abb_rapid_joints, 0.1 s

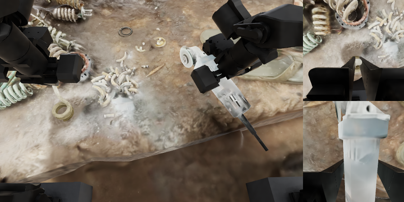R joints 29 102 72 -45 0 2, 330 -133 66, 22 11 -97, 44 -90 0, 54. L joints -2 86 70 -66 1 1, 285 299 131, 15 -2 -99, -5 -100 2, 6. Camera 5 61 539, 48 -1 -88, -2 -100 0
T_ROB_R: MoveAbsJ [28.7,102.2,71.6,-45.3,0.4,2.4], vmax, fine, tool0;
T_ROB_R: g_MoveTo 54.2;
T_ROB_L: MoveAbsJ [-1.7,85.7,69.9,-65.9,1.0,0.6], vmax, fine, tool0;
T_ROB_L: g_MoveTo 6.0;

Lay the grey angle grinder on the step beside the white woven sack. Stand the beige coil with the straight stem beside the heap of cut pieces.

T_ROB_R: MoveAbsJ [29.6,101.7,70.9,-44.4,0.6,3.6], vmax, fine, tool0;
T_ROB_R: g_MoveTo 13.9;
T_ROB_L: g_MoveTo 0.0;
